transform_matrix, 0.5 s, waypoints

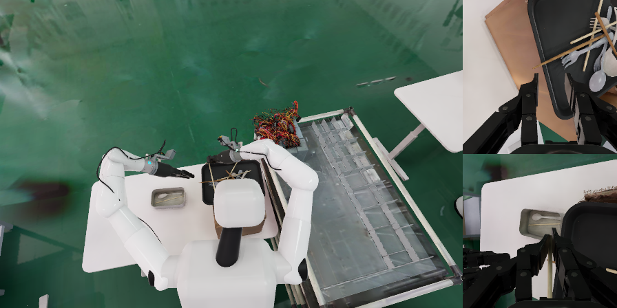R 562 93 427, 29 62 -73, 17 -78 -60, 3. L 491 193 396, 17 -60 -78, -20 -80 57, 29. Camera -107 -27 1581, 52 0 -85, -3 -100 -2
right matrix: 0.941 0.168 0.295 0.562 -0.055 -0.781 0.622 0.093 0.335 -0.601 -0.725 0.427; gripper: 0.003
left matrix: 0.965 -0.197 0.173 0.491 -0.055 -0.797 -0.601 0.193 0.256 0.570 -0.780 0.396; gripper: 0.029

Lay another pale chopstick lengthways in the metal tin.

right matrix: 0.940 0.167 0.298 0.563 -0.057 -0.783 0.619 0.092 0.337 -0.599 -0.726 0.428; gripper: 0.000
left matrix: 0.988 -0.039 0.150 0.478 0.079 -0.705 -0.704 0.153 0.133 0.708 -0.694 0.427
